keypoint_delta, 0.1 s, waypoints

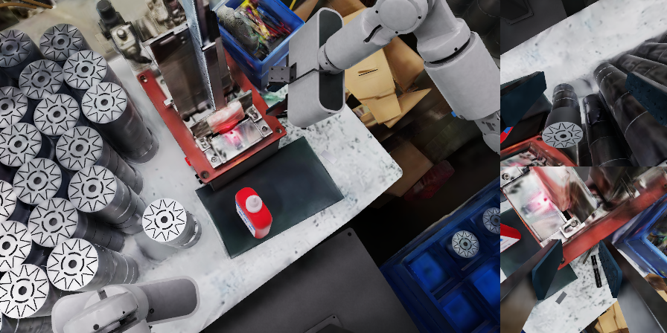R 44 682 340, -41 91 9, 4 -8 100, 37. L -163 669 -11, -13 99 3, -98 -12 -17, 88. Camera 863, 0 96 30, 100 0 0

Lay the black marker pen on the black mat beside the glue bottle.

R522540538501500503501501494 L500500500505501501496499499
